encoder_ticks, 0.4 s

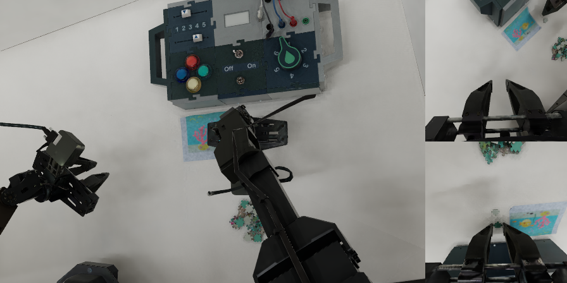R joints 34 35 8 -1 46 -145, 362 -40 31, 1 3 -100, -2 100 3, 20. L joints 4 -11 51 -23 37 57, 282 266 137, 24 -22 -94, -61 -79 3, 30. Camera 292 -200 859, 7 29 -95, 2 -96 -29
2440,2446,2142,2039,2571,396,20,2092,1923,2632,1785,2474,2701,30

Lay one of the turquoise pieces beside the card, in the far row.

2433,2479,2125,2038,2555,346,14,2092,1923,2632,1785,2474,2701,30
